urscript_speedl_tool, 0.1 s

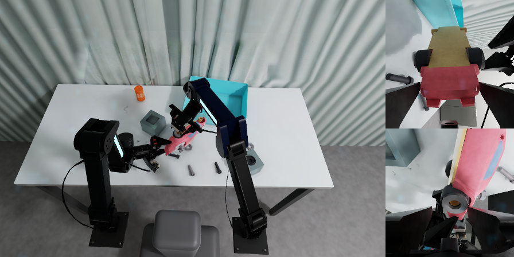R -46 821 519, -49 83 -28, 76 25 -59, 53. L -95 883 473, 91 24 35, 28 -96 -5, 91. Camera 1003, 2 84 54, 100 -2 0

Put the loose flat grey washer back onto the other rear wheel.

speedl(in_tool([0.004, -0.008, 0.003, 0.00, 0.00, 0.00]), a=5) # right
rq_move(112) # right
speedl(in_tool([0.000, 0.000, 0.000, 0.00, 0.00, 0.00]), a=5) # left
rq_move(116) # left
